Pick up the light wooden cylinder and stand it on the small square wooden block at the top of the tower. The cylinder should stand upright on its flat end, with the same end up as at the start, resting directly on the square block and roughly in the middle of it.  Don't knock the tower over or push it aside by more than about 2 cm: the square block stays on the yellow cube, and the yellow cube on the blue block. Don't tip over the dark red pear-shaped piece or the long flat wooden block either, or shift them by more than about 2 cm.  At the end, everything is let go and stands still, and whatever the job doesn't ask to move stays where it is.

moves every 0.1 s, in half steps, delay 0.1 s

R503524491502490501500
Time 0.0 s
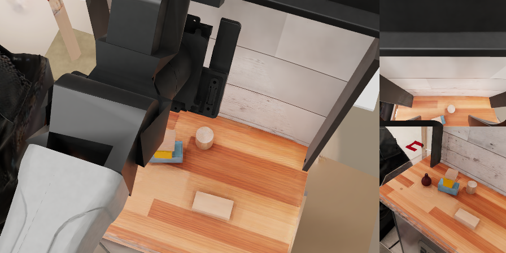C567 R497630326524566571595500468073

R507550481506480500500
R509584467502470501475
R507614460495464502475
R502608469494464504488
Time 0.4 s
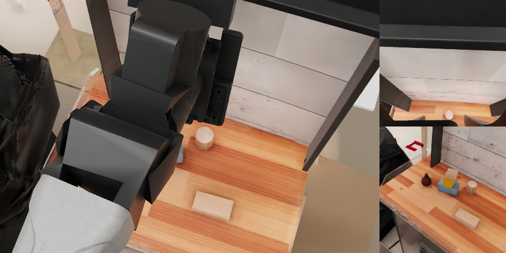C567 R501635324520559578597500476040

R501604473497460503509
R501602477501458503500
R501596479501460504500
R498604482498458506500
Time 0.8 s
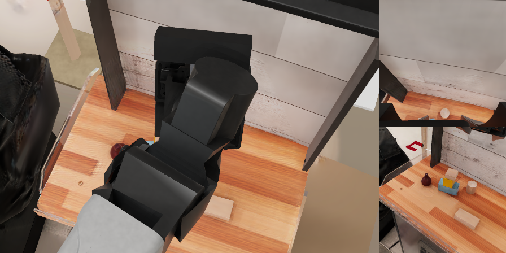C567 R504645322509557582599500489050

R499612489498456506500
R498612487497460508500
R495614490497460508500
R493606496502462507500
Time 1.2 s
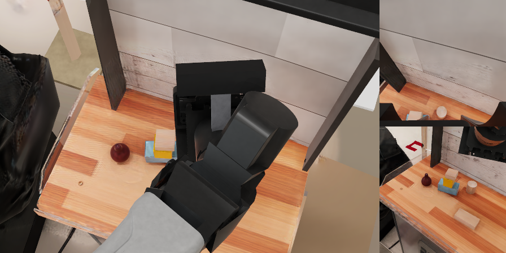C567 R508659322493554584600499508050

R491602495502464507500
R485582488497474508500
R482570490500476506500
R483562494500480506500
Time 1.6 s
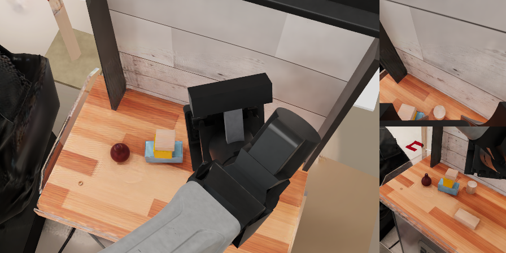C567 R509668324481551584597498523050

R484566490497482508500
R484564490497486509500
R489554490498488506500
R489550490497490508500
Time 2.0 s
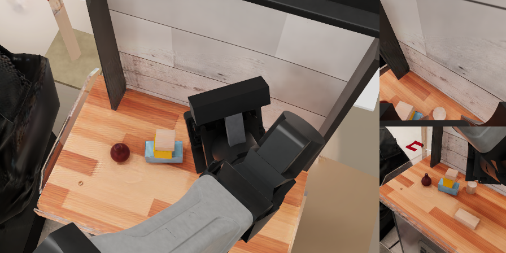C567 R509673325475550583596498529050

R487546487496490507500
R489546488496492507500
R493542491498492506500
R494536492498494506500
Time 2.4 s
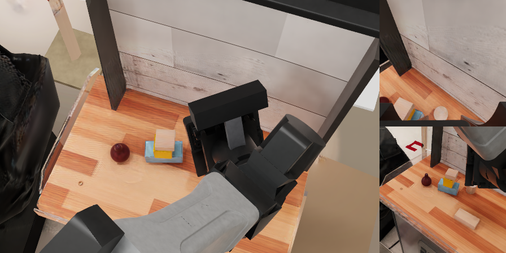C567 R508677326471550582594499534050

R495530490496496505500
R496524488496498505500
R498522489496500505500
R498522489496500507500
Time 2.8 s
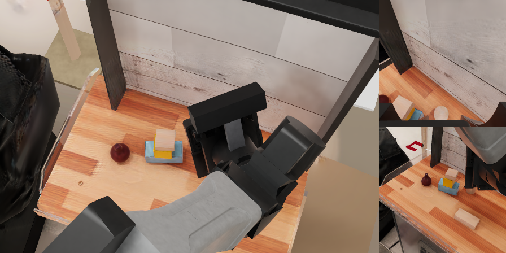C567 R508678326469549581593498536050

R498522489496500507500
R497518490496500505500
R496510494
R494508494
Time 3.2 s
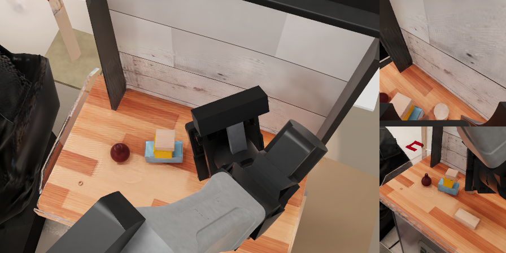C567 R508680325469550581593500536050

R496506494
R496506494
R495506496
R497504497
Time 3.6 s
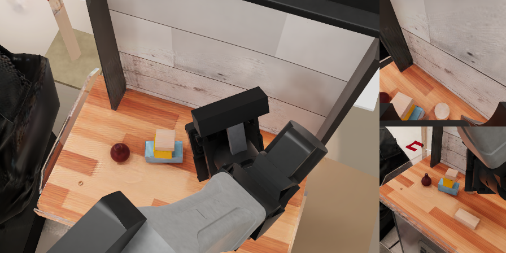C567 R508680325468550581593501536050

R497504497
R497504497
R497504497
R497504497
R497504497
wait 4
R498518506
R494532511
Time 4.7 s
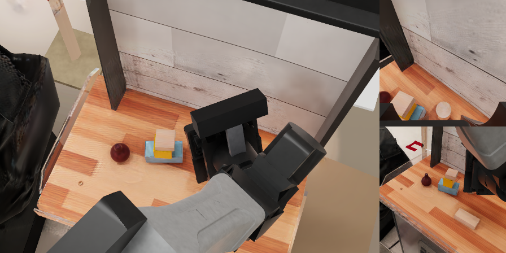C567 R508681325468550581593501536050

R493532508
R488526511499502504500
R489518519
R488512517
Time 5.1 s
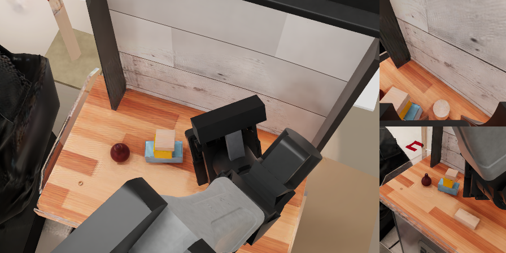C567 R508685326469549582593500536050

R487516514
R490514516
R492514516
R490514516
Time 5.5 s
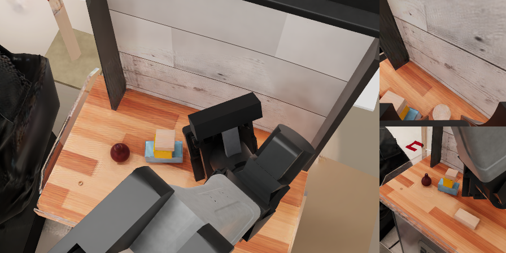C567 R507688328469548582593501536050

R492514516
R490514518
R491512514
R492506510
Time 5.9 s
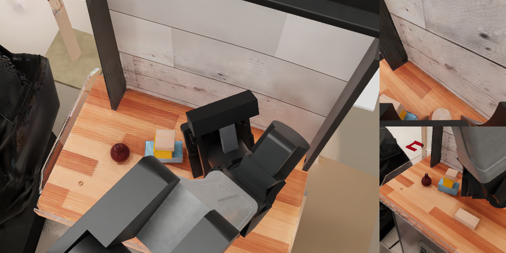C567 R506690330468549582593501536050

R496502507
R496500507
R496500507
R496500507498502499495
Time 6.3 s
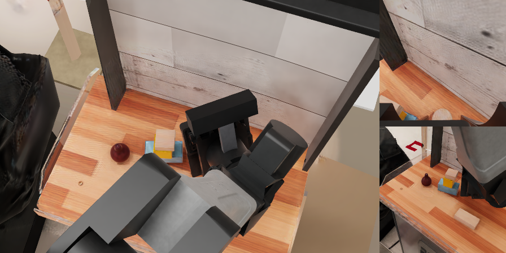C567 R506690330469549581594501535050

R498500506498502499495
R499500502500502500491
R502500501501500498491
R500500500500500500491
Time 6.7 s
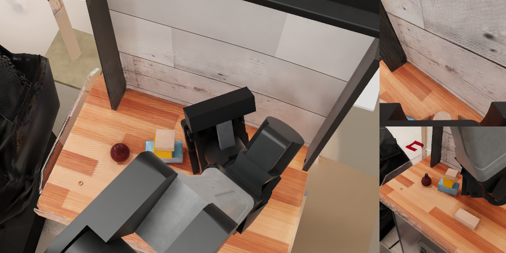C567 R505690331469549581594501535036

R500500500500500500491
R500500500500500500491
R500500500500498500491
R500500500500498500495
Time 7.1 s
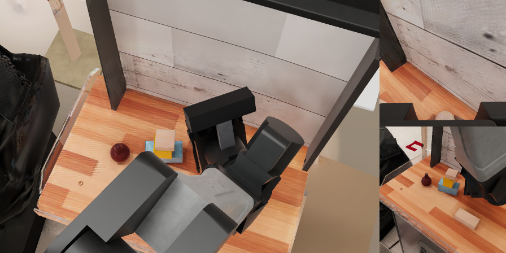C567 R506690331469549581594501534027

R500500500500500500495
R500500500500500500495
R500500500500500500505
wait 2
R498466495508500503500
R496432492515498505500
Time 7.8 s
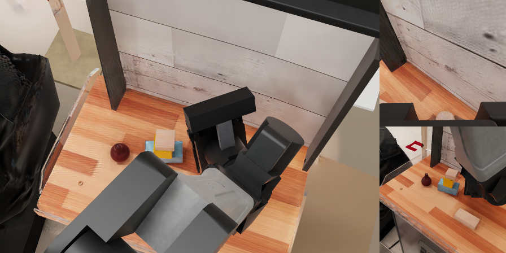C567 R505690331469550581594502535027

R490390486514498503500
R494356485511500499500
R493342485509500493500
R499336491511500487500
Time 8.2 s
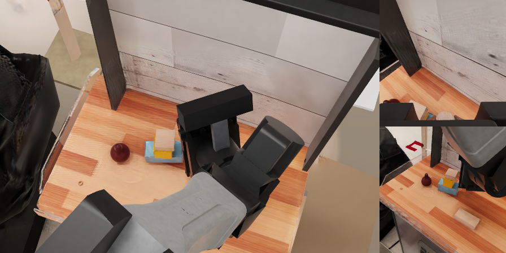C567 R499676324465550579593510535027

R483372500512500483500
R466414505513500481500
R458454505506502487500
R465496498
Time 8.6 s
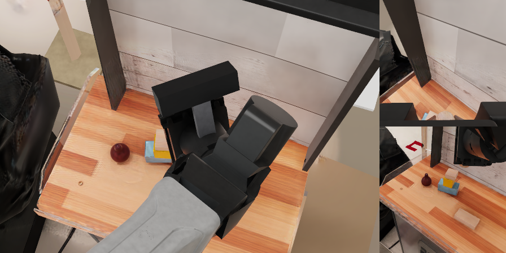C567 R494661324467549581593501538027

R482522498498506499500
R491532497497506501500
R494528500
R494526500
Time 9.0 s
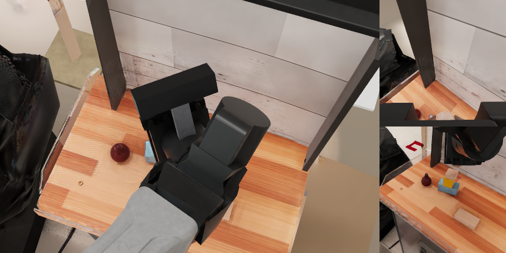C567 R491664324468549581593500536027

R494524500
R494520500
R494518500
R494518500
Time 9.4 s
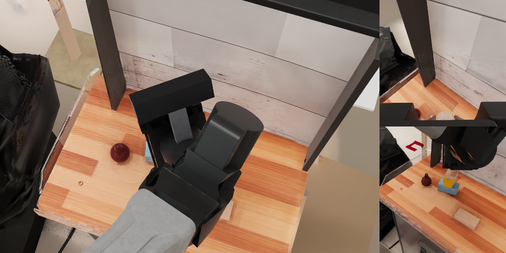C567 R491668325468549581593501536027

R494518500
R496512499
R498506499
hold
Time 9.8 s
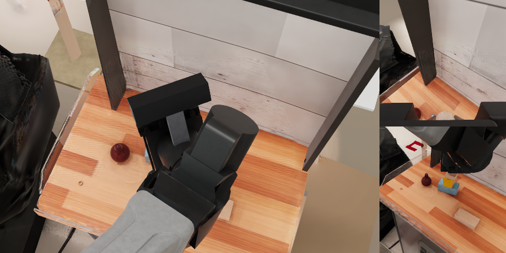C567 R490670325468550581593501536027

hold
hold
R500506500
R498514499
R498514499
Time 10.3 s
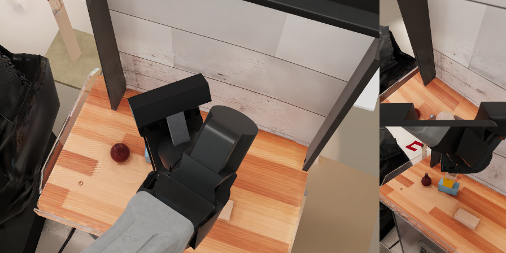C567 R490671325469549581594501535027

R499510497
R498502499500502500527
R500500500500502500527
R500500500500500500518
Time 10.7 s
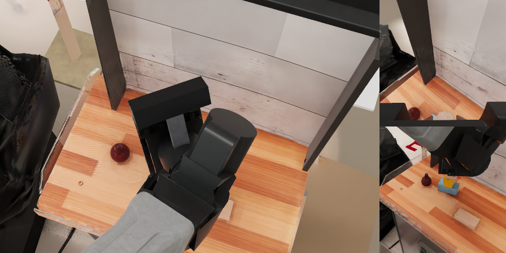C567 R490672325469550581594501535046

hold
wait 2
R511478481
R519458462
R526410456508498494500
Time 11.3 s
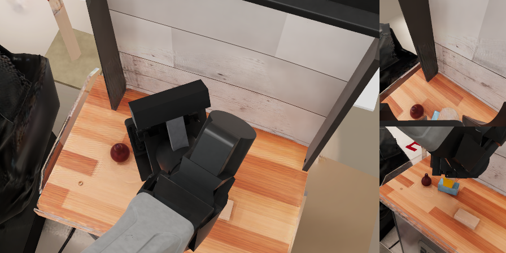C567 R489673321468553578594507534055

R533364467517496487500
R532376494525494483500
R529414514525494481500
R515458512515494488500
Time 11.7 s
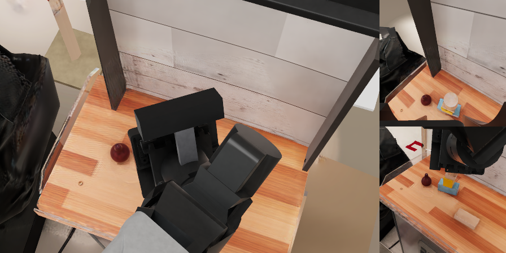C567 R491660314469552579594506533055

R510472508509496493500
R510472508509498493500
R512470508511498493500
R510472508508498494500
